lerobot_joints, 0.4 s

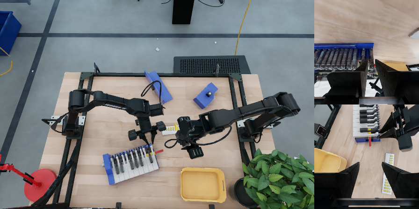R joints 12 88 65 -38 -3 -4, -83 -99 139, -14 46 -88, 96 28 -1, 54. L joints 8 118 75 -37 44 -105, -67 50 54, -66 -22 -72, 32 -95 -1, 17. Camera -293 -2 1013, 42 2 -91, 1 -100 -2
{"right_j1.pos": 11.6, "right_j2.pos": 88.2, "right_j3.pos": 65.1, "right_j4.pos": -38.5, "right_j5.pos": -3.0, "right_j6.pos": -4.0, "right_grip.pos": 68, "left_j1.pos": 8.0, "left_j2.pos": 117.9, "left_j3.pos": 75.5, "left_j4.pos": -37.0, "left_j5.pos": 43.8, "left_j6.pos": -105.3, "left_grip.pos": 22}

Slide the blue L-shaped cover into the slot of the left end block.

{"right_j1.pos": 11.6, "right_j2.pos": 88.2, "right_j3.pos": 65.1, "right_j4.pos": -38.5, "right_j5.pos": -3.0, "right_j6.pos": -4.0, "right_grip.pos": 69, "left_j1.pos": 11.2, "left_j2.pos": 116.6, "left_j3.pos": 76.7, "left_j4.pos": -42.3, "left_j5.pos": 44.5, "left_j6.pos": -100.9, "left_grip.pos": 69}
